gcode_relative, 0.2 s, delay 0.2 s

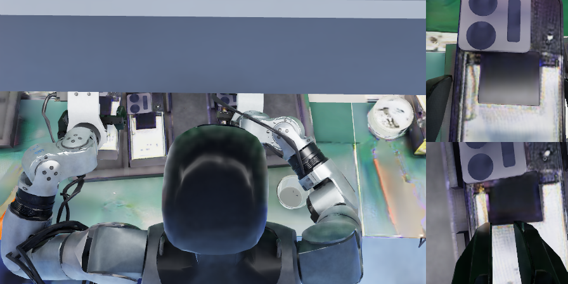R 316 -18 43, 46 21 -86, 0 -97 -23, 14. L 278 231 162, 74 2 -67, 3 -100 0, 77. Camera -97 8 1044, 34 1 -94, 4 -100 0

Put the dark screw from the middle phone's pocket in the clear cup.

T1 G91 G1 X0.0 Y1.0 Z0.6 A0.4 B-0.4 C0.1 S14.6
T2 G91 G1 X0.0 Y0.0 Z0.0 A0.0 B0.0 C0.0 S66.4
